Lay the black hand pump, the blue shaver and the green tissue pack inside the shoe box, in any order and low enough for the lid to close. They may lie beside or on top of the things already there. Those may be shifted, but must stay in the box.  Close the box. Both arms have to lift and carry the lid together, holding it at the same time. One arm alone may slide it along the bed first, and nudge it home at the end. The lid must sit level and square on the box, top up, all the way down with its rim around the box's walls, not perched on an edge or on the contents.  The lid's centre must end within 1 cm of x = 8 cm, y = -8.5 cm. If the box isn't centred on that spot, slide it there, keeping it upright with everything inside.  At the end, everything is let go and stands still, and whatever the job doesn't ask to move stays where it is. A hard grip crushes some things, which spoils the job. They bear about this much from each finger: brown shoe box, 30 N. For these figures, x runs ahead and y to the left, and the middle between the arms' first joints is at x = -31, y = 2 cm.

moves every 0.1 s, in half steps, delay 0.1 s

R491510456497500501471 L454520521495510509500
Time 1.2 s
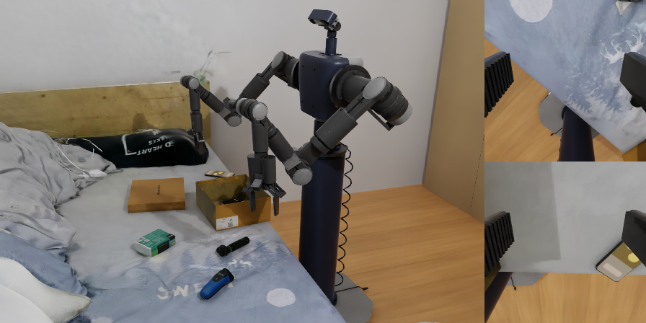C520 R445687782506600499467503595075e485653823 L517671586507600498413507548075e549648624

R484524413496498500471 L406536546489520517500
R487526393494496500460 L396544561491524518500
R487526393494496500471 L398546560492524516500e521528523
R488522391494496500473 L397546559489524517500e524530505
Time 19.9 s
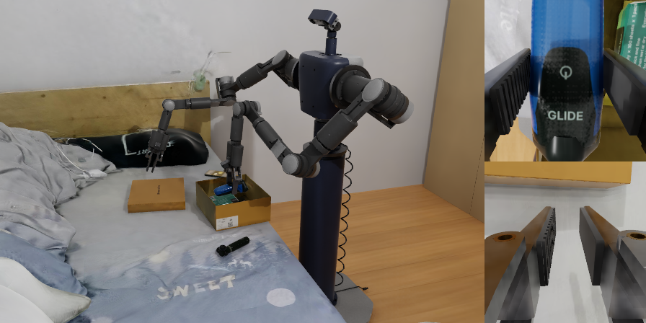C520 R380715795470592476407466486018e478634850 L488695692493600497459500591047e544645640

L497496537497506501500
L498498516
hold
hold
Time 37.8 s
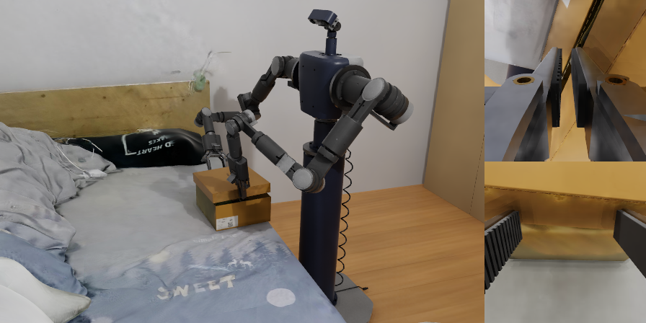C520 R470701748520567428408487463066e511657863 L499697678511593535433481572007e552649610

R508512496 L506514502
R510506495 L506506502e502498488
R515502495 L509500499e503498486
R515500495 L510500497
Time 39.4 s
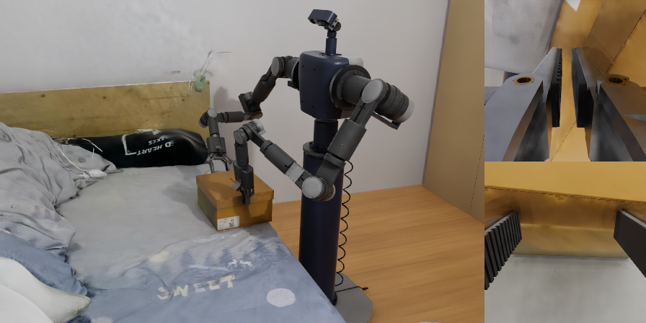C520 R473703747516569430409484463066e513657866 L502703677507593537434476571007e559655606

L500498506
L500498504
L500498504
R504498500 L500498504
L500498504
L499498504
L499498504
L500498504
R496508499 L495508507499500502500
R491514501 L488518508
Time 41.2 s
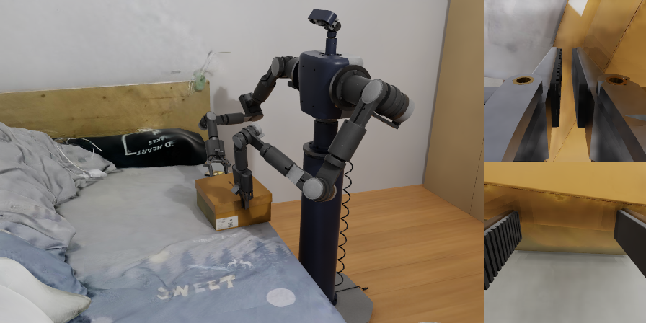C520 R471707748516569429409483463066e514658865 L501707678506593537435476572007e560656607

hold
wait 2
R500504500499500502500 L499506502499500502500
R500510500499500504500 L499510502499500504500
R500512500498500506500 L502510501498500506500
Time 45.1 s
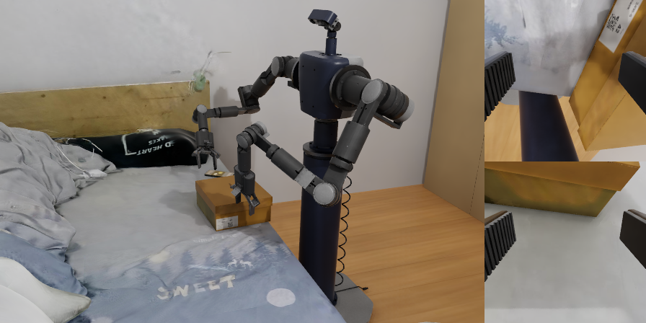C520 R456701764513568428410477462073e510650872 L501700655501593536436473572073e566655595

done
